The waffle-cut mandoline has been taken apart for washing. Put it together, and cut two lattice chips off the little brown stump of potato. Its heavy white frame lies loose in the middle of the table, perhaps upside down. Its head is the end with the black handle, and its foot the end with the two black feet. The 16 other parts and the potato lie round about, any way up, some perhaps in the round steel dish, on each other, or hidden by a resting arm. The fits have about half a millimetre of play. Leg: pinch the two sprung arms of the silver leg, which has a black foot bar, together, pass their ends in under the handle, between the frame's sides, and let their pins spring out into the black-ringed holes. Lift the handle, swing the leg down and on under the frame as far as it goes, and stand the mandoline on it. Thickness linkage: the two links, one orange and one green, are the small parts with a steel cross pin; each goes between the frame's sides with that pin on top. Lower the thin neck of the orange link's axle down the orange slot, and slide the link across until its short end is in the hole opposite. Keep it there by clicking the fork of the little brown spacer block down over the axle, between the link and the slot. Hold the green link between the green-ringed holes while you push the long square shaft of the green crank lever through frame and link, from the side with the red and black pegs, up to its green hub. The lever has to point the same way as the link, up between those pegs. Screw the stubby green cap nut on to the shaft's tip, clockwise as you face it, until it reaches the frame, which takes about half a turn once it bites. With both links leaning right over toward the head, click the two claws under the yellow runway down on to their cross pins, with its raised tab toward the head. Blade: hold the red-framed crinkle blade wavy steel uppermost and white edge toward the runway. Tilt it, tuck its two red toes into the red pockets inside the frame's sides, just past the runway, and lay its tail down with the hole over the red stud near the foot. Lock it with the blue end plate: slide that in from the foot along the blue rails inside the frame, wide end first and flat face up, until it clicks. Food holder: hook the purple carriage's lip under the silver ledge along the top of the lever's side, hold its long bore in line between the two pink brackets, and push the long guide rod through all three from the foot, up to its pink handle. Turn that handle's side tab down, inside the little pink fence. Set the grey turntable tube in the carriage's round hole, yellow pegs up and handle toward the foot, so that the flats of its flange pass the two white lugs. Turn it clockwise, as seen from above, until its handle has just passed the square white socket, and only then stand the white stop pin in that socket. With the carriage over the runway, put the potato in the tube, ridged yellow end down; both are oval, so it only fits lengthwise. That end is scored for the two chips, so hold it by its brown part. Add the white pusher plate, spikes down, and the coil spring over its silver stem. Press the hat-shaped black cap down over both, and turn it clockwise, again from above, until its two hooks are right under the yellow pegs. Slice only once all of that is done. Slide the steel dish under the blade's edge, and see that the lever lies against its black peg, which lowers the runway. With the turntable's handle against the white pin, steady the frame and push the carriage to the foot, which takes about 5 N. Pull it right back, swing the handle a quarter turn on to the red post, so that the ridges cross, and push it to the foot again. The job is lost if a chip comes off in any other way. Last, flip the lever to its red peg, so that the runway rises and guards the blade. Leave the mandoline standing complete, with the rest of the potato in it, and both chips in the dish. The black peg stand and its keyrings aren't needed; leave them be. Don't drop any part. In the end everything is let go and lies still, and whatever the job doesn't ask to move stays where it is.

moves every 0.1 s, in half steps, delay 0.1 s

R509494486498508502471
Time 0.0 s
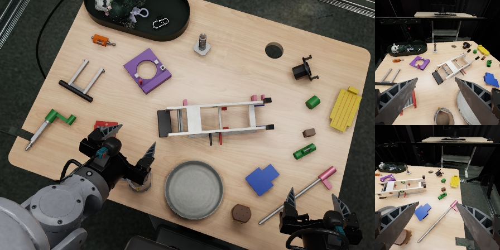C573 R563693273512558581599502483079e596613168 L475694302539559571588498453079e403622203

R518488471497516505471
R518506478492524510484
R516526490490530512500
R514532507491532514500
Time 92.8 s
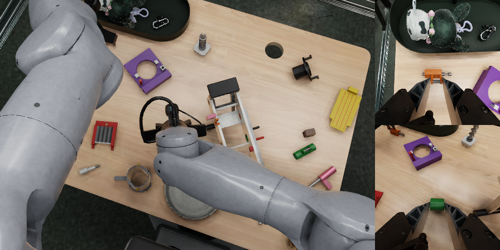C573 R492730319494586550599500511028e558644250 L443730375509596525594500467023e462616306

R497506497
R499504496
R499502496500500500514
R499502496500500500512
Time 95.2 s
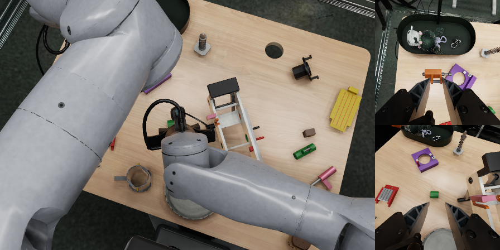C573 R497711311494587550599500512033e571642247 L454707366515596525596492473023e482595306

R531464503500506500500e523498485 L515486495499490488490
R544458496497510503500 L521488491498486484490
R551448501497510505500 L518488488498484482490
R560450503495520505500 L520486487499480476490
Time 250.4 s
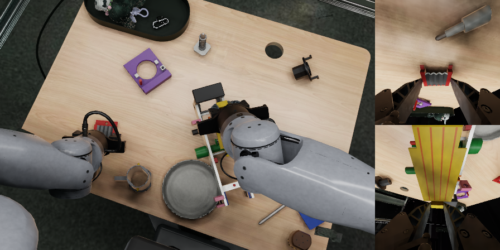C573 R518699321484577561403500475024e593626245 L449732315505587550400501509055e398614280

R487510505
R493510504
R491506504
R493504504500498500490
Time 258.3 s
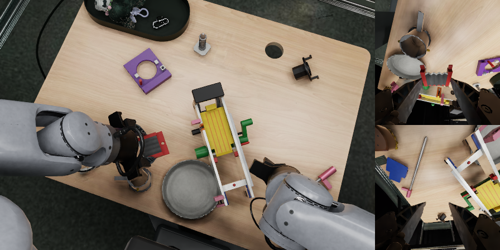C573 R552705285515590540413493549049e604624220 L482709300548587515470500595055e393602279

R559522462488534503500 L543488488500536500490
R561524462490534502500 L541488491502536500490
R562526464490534502500 L541488489502538498490
R559528462488534503500 L538490487502536498490
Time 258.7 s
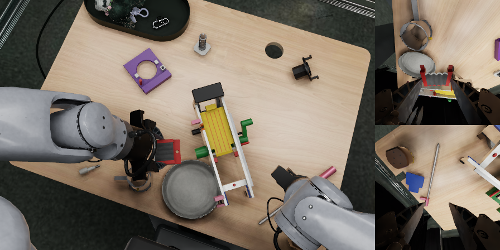C573 R563710277520594528428495569049e606622215 L490707296550587501497500600055e396603283

R560532466490534502500 L538492487502534500490
R559536468490532502500 L538492485500534500490
R542524478494520501500 L525494492500522500490
R535534490496512501500 L523496495502520500490
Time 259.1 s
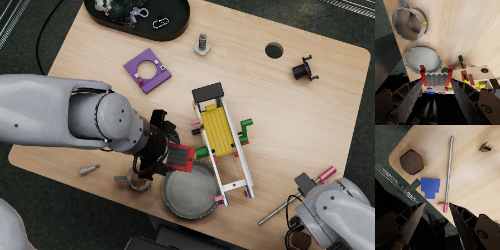C573 R573717270523596516445499584049e607620211 L497705293549587490520500598055e401605289

R537552490496512501500 L526496488500528500490
R533548493496510499500 L529494492500524500490
R516524497 L529494493502526500490e527514521
R503504503 L533496484500534500490e536514525
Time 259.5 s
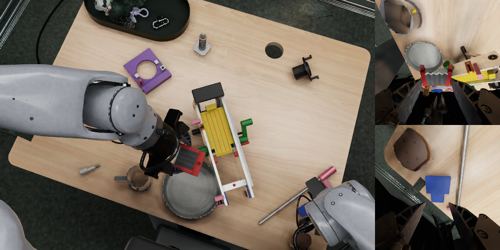C573 R580725267523596512451501587049e607621210 L502704291546587482537500593055e406606293

L542494487500536498490
L543492488502538498490
L538494487502538500490
L538496485500536500490
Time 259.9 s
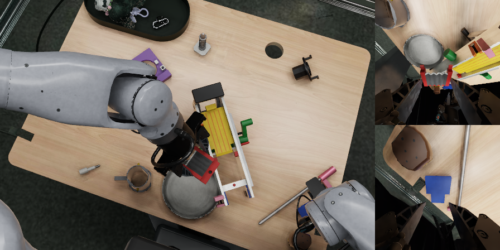C573 R580725267523597512452501588049e607622210 L509703287540587470560500580055e415608299

L538496487500536500490
L538498487502538500490
L538500487502538500490
L536502486500538500490
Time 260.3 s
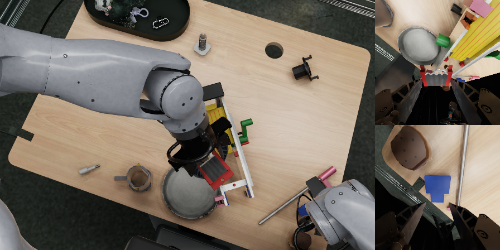C573 R580725268523597512452501588049e607622210 L516703284531586460579500561055e427608305

L536504488500538500490e584488526
L535508490502534500490e583484522
L522506497502522502490
L512512499500512502490
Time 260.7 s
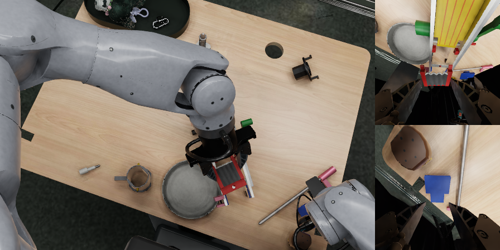C573 R580725268523597512452501588049e607622210 L523703282521586454592499540055e441607309

L508518500500510502490
L507520496500508502490
L507516494500506500490e530492504
L505512497500506500490e528486506
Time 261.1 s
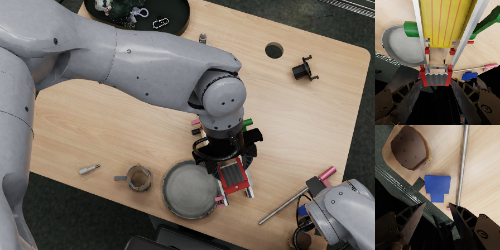C573 R580725268523597512452501588049e607622210 L525706281517587453594499534055e447608310

L503510503502506502490
L506510501500504500490
L506510499500504500490
L503510497500506500490
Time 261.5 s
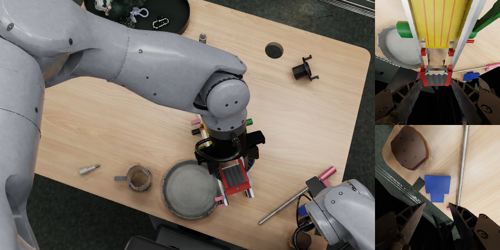C573 R580725268523597512452501588049e607622210 L526708282516587453595499531055e451607310

L502506498e517492502
L500504498e511490504
hold
hold
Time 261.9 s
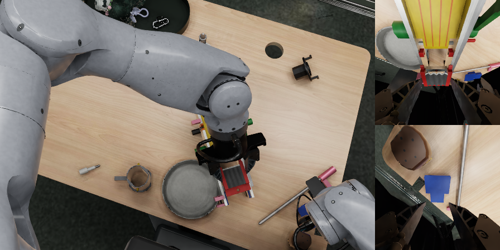C573 R580725268523597512452501588049e607622210 L526709281515587452596500529055e453606310

hold
R502514502 L499510504
R506524501498502502500 L495518505
R503520497 L494516501
R504516499 L496510499
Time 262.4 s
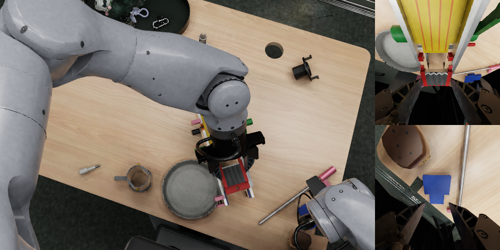C573 R581728268523597511452501588049e606623211 L526711282515587453596499529055e454607310

R502518502 L500506500e511492502
R502520500 L498506498e513490503
R500516498 L498504502
R499512496
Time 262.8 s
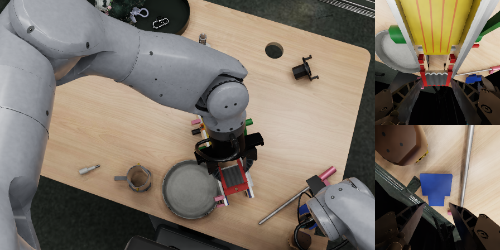C573 R581730269523597511453501588049e605624211 L526712282515587452596499529055e455606310

R501512496 L500502500
R501514496 L500502500
R499510494 L502504500
R496506493 L502504500
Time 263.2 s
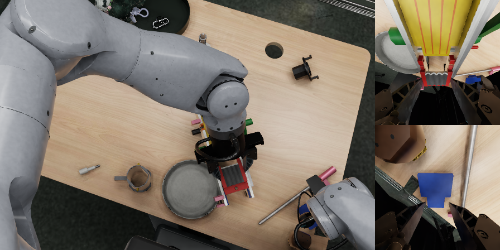C573 R582732269523597511453501588049e605625212 L526713282515587453596499529055e456606310

R499504494500498500460 L500506498
R499504494500498500460 L500506500
R499504494498500500466 L500504500e509494502
R499502494498500500467 Le509492502
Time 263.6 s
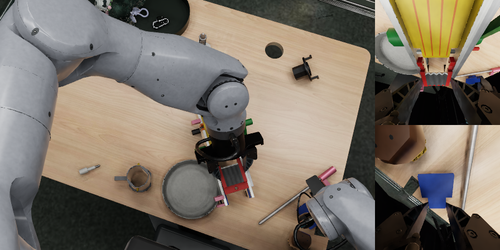C573 R582732269523597511452501588034e605625212 L526714282515587452596499529055e456606310

R499502494498500500467
R499502494
R499502494
R499502494
R499502496
R499502496
R499502496
R499502496
R499502496
R499502496
R499502496
R499502496
R499502496
L500500502
L499500506502498500490
L498498509
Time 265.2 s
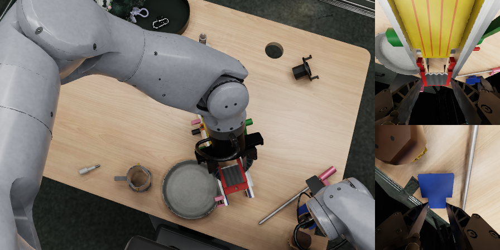C573 R582732269522597511452501588034e605625212 L526714283515587452596499529055e457606310

L496498511
L497498513
L497498513
L498498511
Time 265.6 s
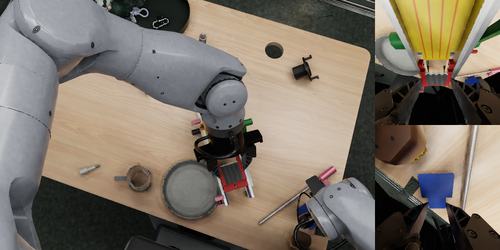C573 R582732269522597511452501588034e605625212 L525713284515587453596499529055e457605311

L498500509
L498500509
L497500507
L497500507
L497500507
L499500506
L499500506
L499500506
L499500506
L499498504
L499498504
L499498504
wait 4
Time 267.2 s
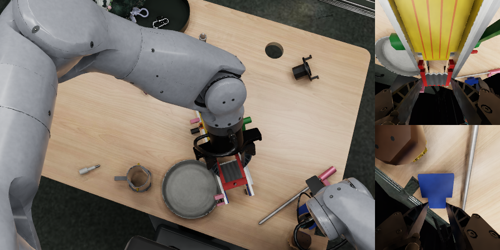C573 R582733269522597511452501588034e605625212 L525713285515587453596499529055e456605311

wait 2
L502502500504500501490
L502506502509498504490
L502504500507498503490
hold
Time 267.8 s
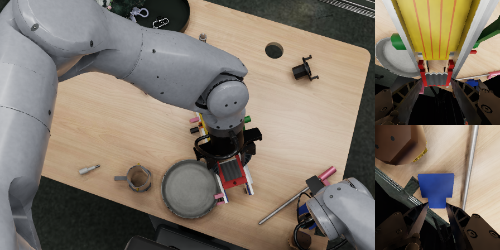C573 R582733269522597511452501588034e605625212 L525714285514589457595500530055e456604311

L500502498500500498514
L500502498500500498506
hold
L499504496
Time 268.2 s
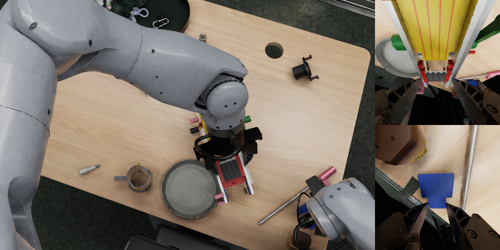C573 R582733269522597511452501588034e605625212 L525714286515589457595499530062e456604311

L499504496
L499504496
L499504496
L499504496
L499504496
L499502496
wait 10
R499488496 L497490505
R499472496 L496480509
R498444502 L492456528502498502460
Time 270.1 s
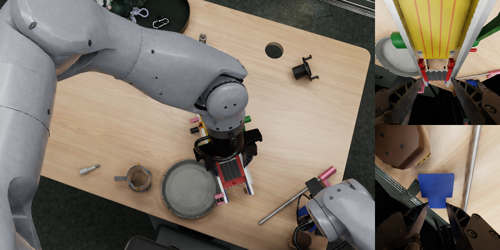C573 R581732267522597509452503588034e605624211 L525713285515589457595499530061e456603311

R497424507 L491438541502498502460
R487430505507502505490 L490444557509492504460
R479446499508504508490 L486456565513488505472
R476454493506504509490 L482460566513488505486
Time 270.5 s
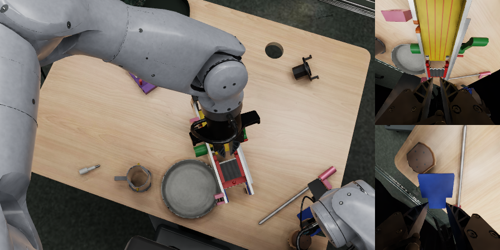C573 R578720265520598510453501588034e608618208 L522704293513591461594501534007e452596312

R487470499505502505490 L489474543509492504500
R495484503507506511490 L490482545510490506500
R493490504508510519490 L482482557514486507500
R496488501508510519490 L478478575516484509500
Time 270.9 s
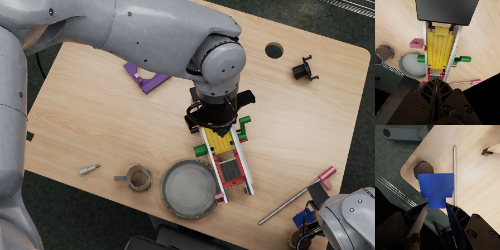C573 R573716263511599511456495590034e610614204 L519699303512594469591502541000e449591313

R500490502507506511490 L486484546510492506500
R501492504507508511490 L486488548512490506500
R495492505506512517490 L479488562516486509500
R498490502506512519490 L476486575518484508500
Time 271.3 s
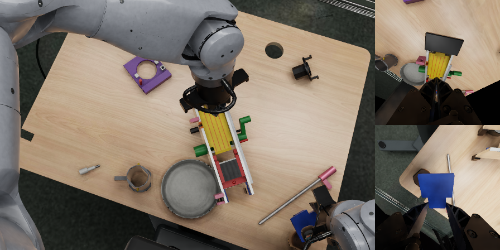C573 R571715261500599514463487592034e611610200 L516696314509597479587502549000e447588313

R505492505507508511490 L486490548509490504500
R507494503506510509490 L484496549510488506500
R497494505508514517490 L479498562516484509500
R500494502506514517490 L478498566517484511500
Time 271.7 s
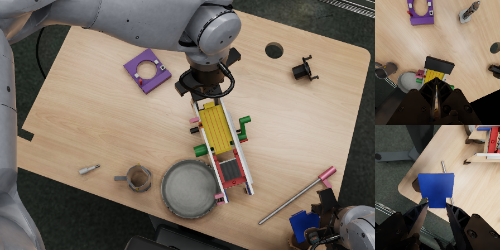C573 R569714260488598517472480594034e612606197 L512695326506599489582502558000e447586313

R502494502506516519490 L487524550514488509500
R500494502509520521490 L490552537514490507500
R506496501505514513490 L492548518507492505500
R502498500505516515490 L495522505
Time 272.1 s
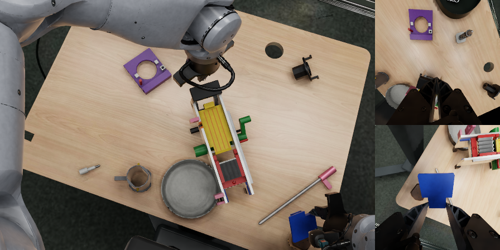C573 R567714259475594522488474596034e612601194 L509702335500600500576500565000e450588313

R495494503507524521490 L501502504
R497498495505528521490
R496498493505528521490
R496500491502528520490
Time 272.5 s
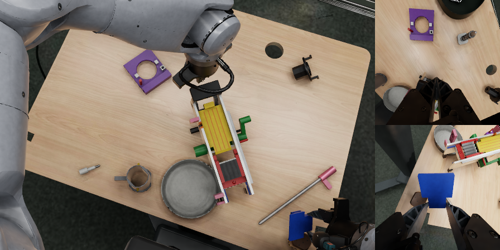C573 R564713258465588531509470595034e612599192 L509703336500600500576500565000e451589313

R496500493502530518490
R494500493500532518490
R494500491498532517490
R492500494497532513490
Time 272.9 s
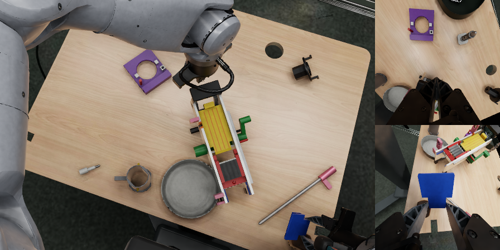C573 R562713256460582541538474589034e612598190 L509703336500600500576500566000e451589313

R490500494497532513490
R486500493494532512490
R488500492492534510490
R486498493492534508490
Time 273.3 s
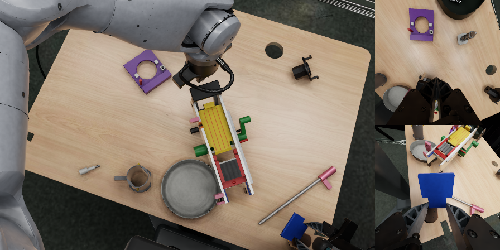C573 R560714254463581546559482579034e612598190 L509703336500600500576500566000e451589313

R484500493489532507490
R482500494486532503490
R483498496484532502490
R479496497482528502490
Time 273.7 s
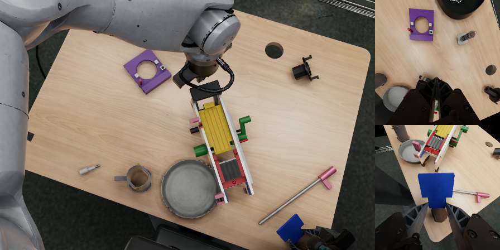C573 R558714252472585545578492562034e612599189 L509703336500600500576500566000e451589313

R479498499481528498490
R480498502481526496490
R478496501479524497490
R480496504478522493490
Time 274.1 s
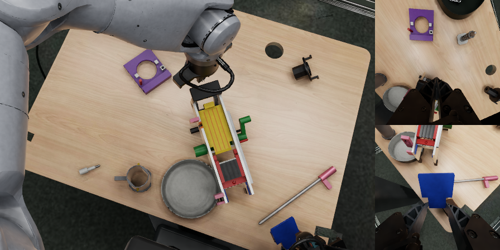C573 R554716248483592534590500545034e611603190 L509703336500600500576500566000e451589313

R477496509475518491490
R474496512475514491490
R474496514475512489490
R472498512473510490490
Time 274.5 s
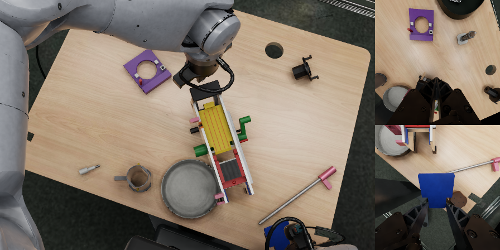C573 R550717244495599510595502530034e608615195 L509703336500600500576500566000e451589313

R469502517473506490490 Le506492501
R456510524477502491490 Le506492501
R443516531484500493490e460572577
R455510528491500496490e477538573
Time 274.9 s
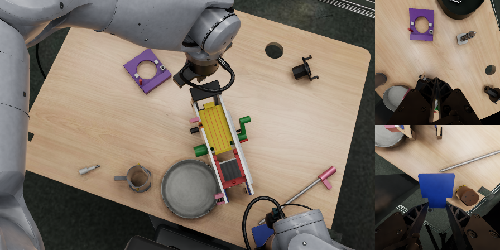C573 R544719243501600491596501526034e602628202 L509702336500600500575500566000e451588313

R479508542
R488508546
R488508538
R490506531e500494547
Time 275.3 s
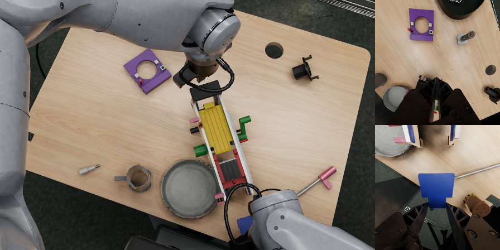C573 R538721248503599488596501526034e598634212 L509703336500600500575500566000e451588313

R494504528e507486552
R501500533
R498500529
R497502521
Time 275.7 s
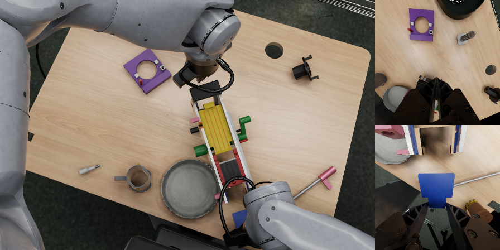C573 R536723251503599488596501527034e598633220 L509703336500600500575500566000e451588313

R498502519e504486534
R498500519e507482539
R504498526
R503498522
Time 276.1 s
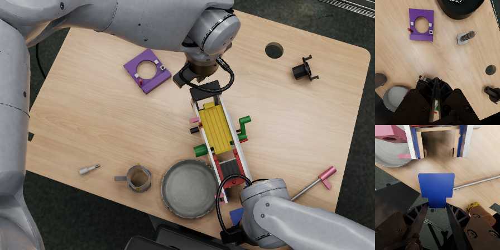C573 R535723253503599488596500527034e598632224 L509703336500600500575500566000e451588313

R501498512
R502498510e503492512
R502498510e504492509
R505496513
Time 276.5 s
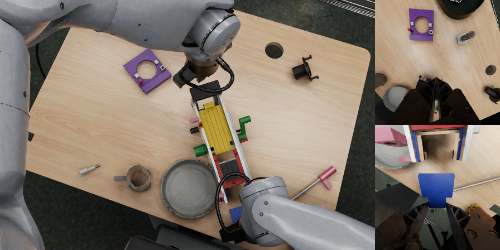C573 R535724253503599488596501527034e598632225 L509703336500600500575500566000e451588313

R503496512
R503496512
R503496512
R503496512
R503496512
R502496510
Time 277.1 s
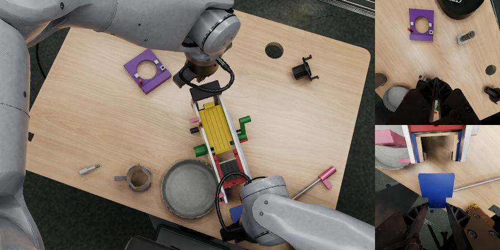C573 R535724253503599488596500527034e598631226 L509703336500600500575500566000e451588313

R502498508
R501498504
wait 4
R498498509
R497498513502498502490
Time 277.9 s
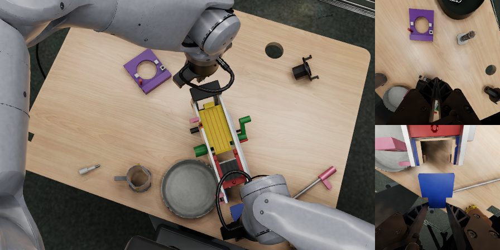C573 R535723255503599489596500527034e598631226 L509703336500600500575500566000e451588313

R497498515
R500500508e504488518
R498500509e503486522
R498500509
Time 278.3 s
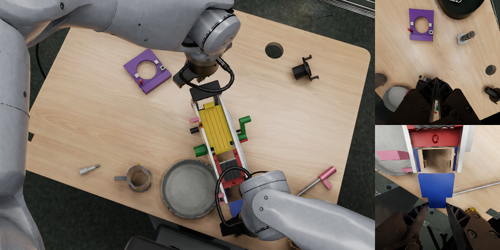C573 R535723257502599490596501528034e598630228 L509703336500600500575500566000e451588313

R496498509
R497500507
R499500504
Re502492510
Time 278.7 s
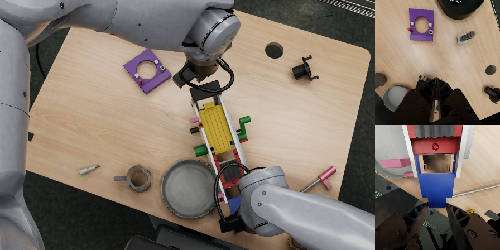C573 R534722258502599490596501528034e598630230 L509703336500600500575500566000e451588313

Re502492510
hold
hold
hold
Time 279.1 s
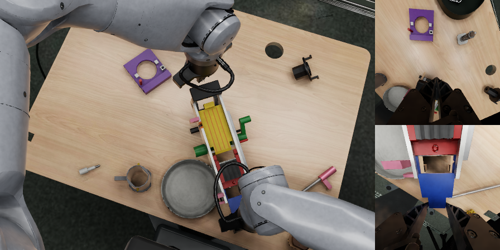C573 R534722259502599490596500528034e598629232 L509703336500600500575500566000e451588313

hold
R499500504
R496500509
R496498511
R498498509
R498498509e502490516
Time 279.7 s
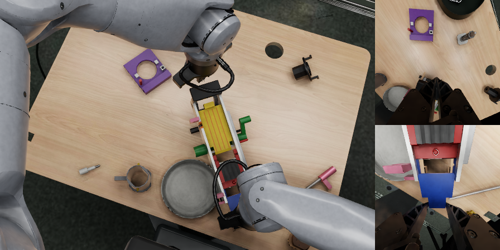C573 R534722260502599490596501528034e597629233 L509703336500600500575500566000e451588313

R498498509e500488518
R498498509
R497498507
R497500505
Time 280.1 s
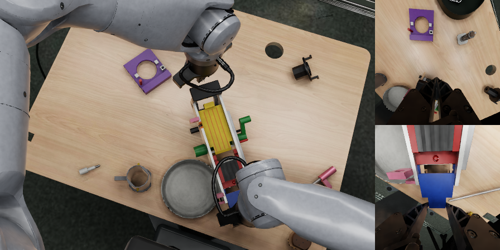C573 R533722261502599490596501528034e597628235 L509703336500600500575500566000e451588313

hold
hold
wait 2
R496498511
R494496518
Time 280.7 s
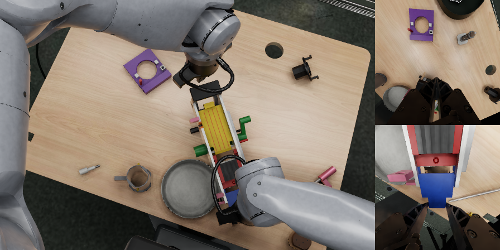C573 R533722262502599489596501528034e596628236 L509703336500600500575500566000e451588313

R496496519
R497496521
R498496517500502502490
R498496517e500486518
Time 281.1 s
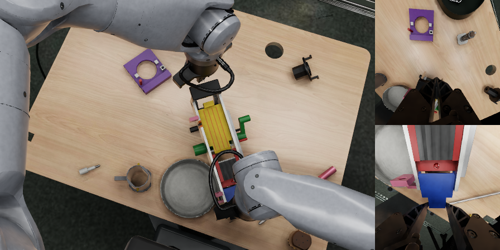C573 R532721264502599489596501528034e595628238 L509703336500600500575500566000e451588313

R498496517e499486521
R500496516
R498496517
R499496513
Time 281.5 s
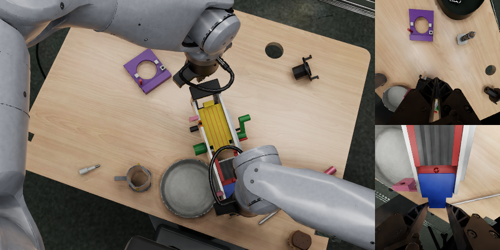C573 R531721266502599488596502527034e595626240 L509703336500600500575500566000e451588313

R497496513
R497496513
R498498511
R499498506e500492510
